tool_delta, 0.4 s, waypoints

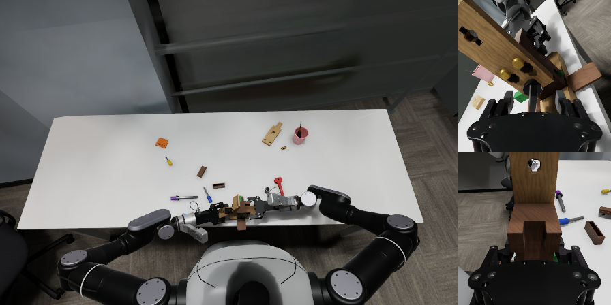R 49 1072 248, -97 25 -5, -5 0 100, 48. L -38 1085 239, 92 26 28, 3 68 -73, 50. Camera 1159, -2 90 43, 100 2 0

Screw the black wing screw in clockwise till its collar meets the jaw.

R500500500500500500457 L501496500489501467501
